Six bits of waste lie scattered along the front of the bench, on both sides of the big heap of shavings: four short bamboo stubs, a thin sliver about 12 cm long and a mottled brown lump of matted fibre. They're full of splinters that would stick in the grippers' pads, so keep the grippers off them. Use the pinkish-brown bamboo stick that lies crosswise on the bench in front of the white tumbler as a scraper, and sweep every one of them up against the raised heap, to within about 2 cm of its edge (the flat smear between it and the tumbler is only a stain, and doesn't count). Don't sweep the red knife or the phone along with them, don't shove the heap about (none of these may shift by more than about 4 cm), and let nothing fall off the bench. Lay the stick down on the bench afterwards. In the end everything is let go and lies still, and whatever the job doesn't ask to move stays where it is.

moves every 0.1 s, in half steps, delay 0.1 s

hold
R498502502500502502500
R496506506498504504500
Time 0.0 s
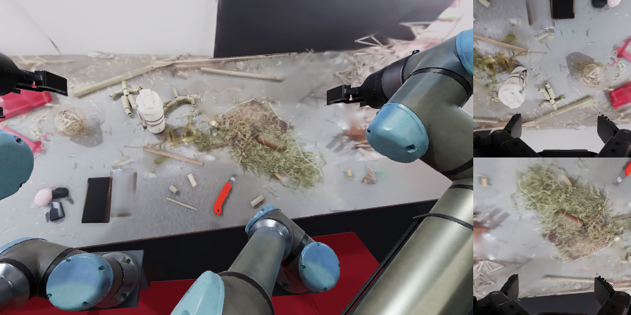C563 R580608346497588548400499494088 L405608338497587549400499494087

R493512510498508506500
R493516514495510508500
R491518517495512510500
R487522519493512514500
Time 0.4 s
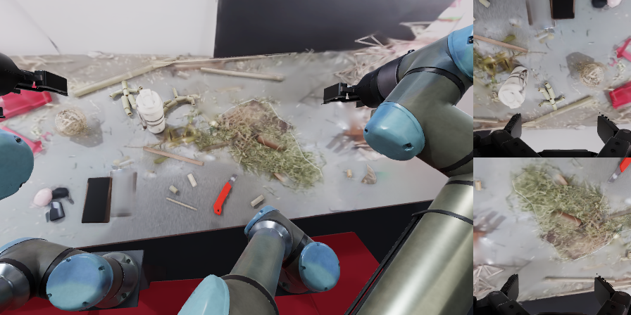C563 R579611348495588546400494500088 L405608338497587549400499494087

R484524521493516514500
R480528523493518516500
R476532526491520515500
R474536528491522517500
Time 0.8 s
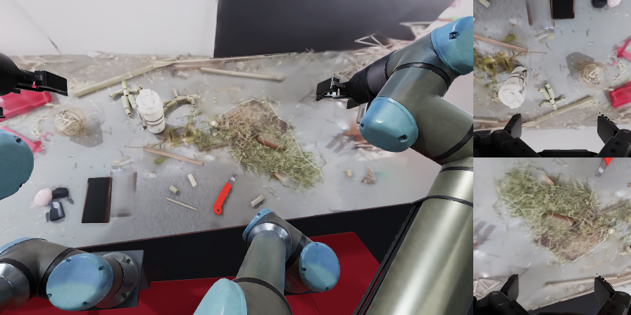C563 R576614352492590544401487510088 L405608338497587549400499494087

R470540530489524517500
R466544530489524517500
R460548529487526517500
R456552529485528515500
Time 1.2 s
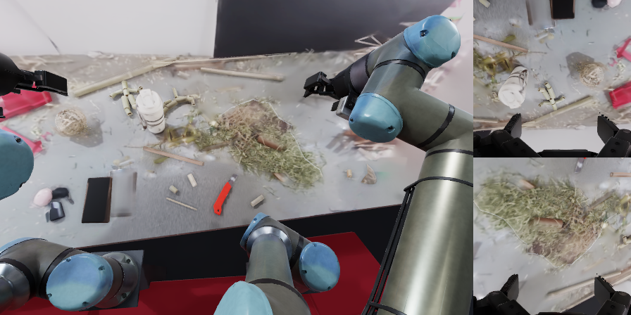C563 R570622357488591539406477525088 L405608338497587549400499494087

R452554531485530515500
R448556528485530515500
R444558526483532515500
R438562524483532515500
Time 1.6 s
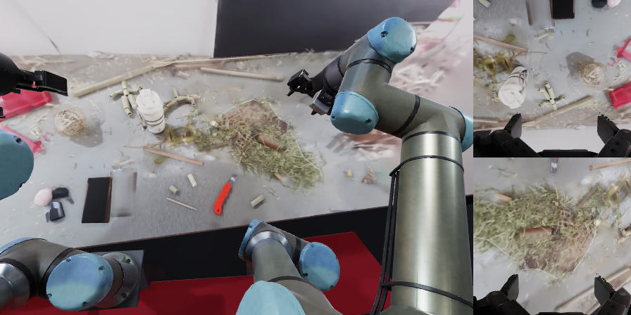C563 R560633363485594532417471548088 L405608338497587549400499494087

R434564523481534513500
R430566519483534511500
R429568515481534509500
R425570511483534509500
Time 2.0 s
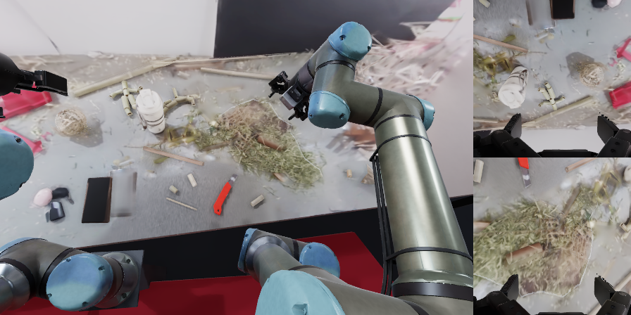C563 R549643366484596525430472565088 L405608338497587549400499494087

R423572507481536507500
R422572500482536505500
R420572496482536505500
R420572492484536503500
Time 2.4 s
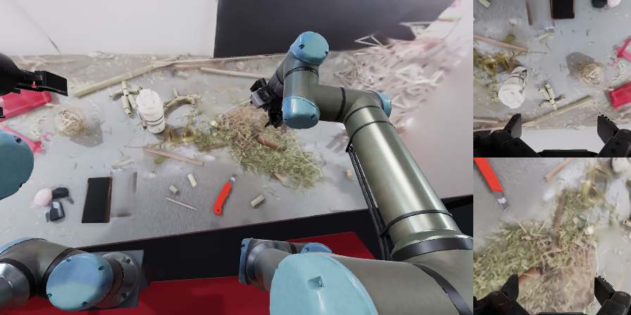C563 R535656367485597517448477582088 L405608338497587549400499494087

R421574488484536501500
R423574485486534499500
R423572481486534499500
R426570475488534497500
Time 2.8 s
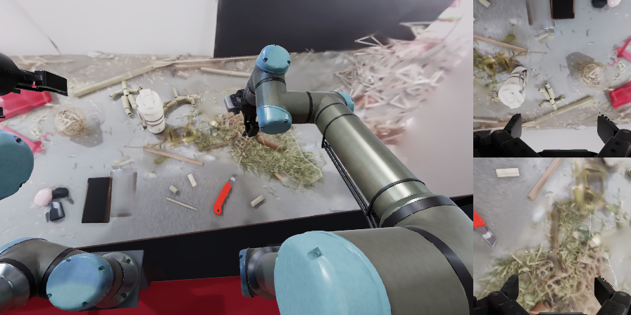C563 R520670365487599511468486594088 L405608338497587549400499494087

R428568471488534497500
R432566469490532495500
R436564469490530495500
R438562466490528495500
